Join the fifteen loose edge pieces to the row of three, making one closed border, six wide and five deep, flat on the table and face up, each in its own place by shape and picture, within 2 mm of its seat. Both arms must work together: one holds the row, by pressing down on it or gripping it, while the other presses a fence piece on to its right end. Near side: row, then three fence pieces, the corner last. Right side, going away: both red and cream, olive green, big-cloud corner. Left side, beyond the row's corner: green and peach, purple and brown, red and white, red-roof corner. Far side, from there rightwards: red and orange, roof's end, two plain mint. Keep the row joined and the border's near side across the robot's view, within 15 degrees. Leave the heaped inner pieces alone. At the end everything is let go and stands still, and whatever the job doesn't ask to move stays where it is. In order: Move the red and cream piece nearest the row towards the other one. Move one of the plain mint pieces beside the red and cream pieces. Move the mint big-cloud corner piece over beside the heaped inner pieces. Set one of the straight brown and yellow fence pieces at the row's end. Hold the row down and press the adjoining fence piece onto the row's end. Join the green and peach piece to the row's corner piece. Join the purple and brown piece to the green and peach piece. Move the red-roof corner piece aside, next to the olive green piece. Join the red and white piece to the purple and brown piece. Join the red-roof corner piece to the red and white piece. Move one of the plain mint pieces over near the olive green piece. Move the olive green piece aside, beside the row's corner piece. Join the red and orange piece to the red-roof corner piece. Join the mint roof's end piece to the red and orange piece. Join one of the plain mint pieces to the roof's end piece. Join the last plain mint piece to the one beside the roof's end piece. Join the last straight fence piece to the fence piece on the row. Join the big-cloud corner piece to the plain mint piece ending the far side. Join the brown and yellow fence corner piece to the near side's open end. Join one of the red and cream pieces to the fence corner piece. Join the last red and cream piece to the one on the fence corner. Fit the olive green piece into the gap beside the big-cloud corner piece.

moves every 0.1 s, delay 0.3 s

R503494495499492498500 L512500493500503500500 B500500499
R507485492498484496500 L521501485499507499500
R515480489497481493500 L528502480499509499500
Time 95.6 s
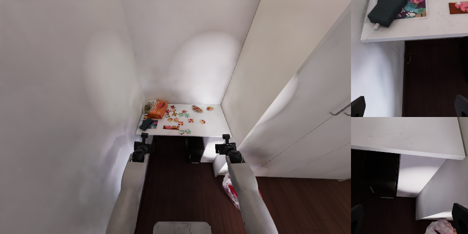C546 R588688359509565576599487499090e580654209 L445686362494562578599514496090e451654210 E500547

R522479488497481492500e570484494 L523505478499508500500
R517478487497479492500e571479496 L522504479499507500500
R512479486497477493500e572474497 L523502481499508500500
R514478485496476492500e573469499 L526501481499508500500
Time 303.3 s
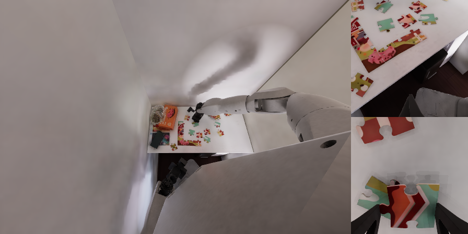C564 R543738357501600500553499585055e612610317 L510702266548562562578501438000e458635132 E462565

R464496491500488501500
R475498494500493501500e482496511
R486499498500496501500e486493512
R491499503500496501500
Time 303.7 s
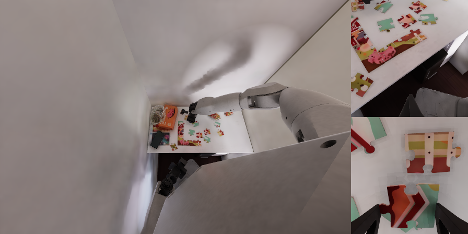C564 R529735354500600500535500594055e605609322 L510702266548562562578501438000e458635132 E462565

R490498509501496501500
R489500505501495501500
R490503498500495501500
R490503496500495501500e488497506
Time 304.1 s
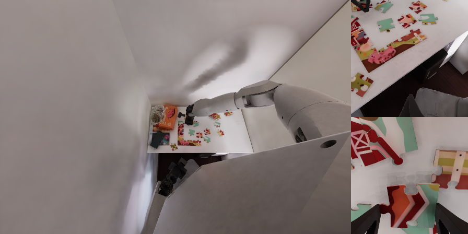C564 R527737352501600499529501596055e600609325 L510702266548562562578501438000e458635132 E462565

R491504496500495500500e488498505
R491502500500495500500
R489499505500496501500
R492499503500496501500
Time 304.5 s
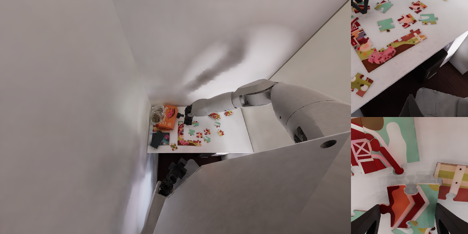C564 R526740349502600498521501598055e597608326 L510702266548562562578501438000e458635132 E462565

R497502500500496500500
R498502499500496501500
R498503499500496501500
R498502499500496500500
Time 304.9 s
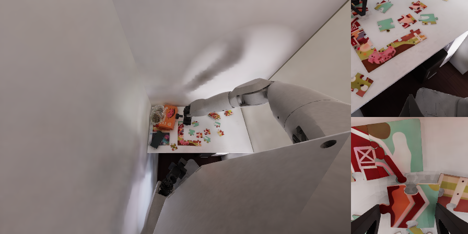C564 R523740351501600499516501599055e595609327 L510702266548562562578501438000e458635132 E462565

R498502499500496500500e499505496
R495501500500496501500e499505495
R497502499500497501500
R500505496499496500500
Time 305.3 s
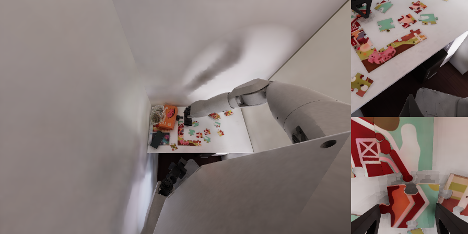C564 R523742350502600499509501600055e594609327 L510702266548562562578501438000e458635132 E462565

R500504496
R498500500
R497498501
R498498501
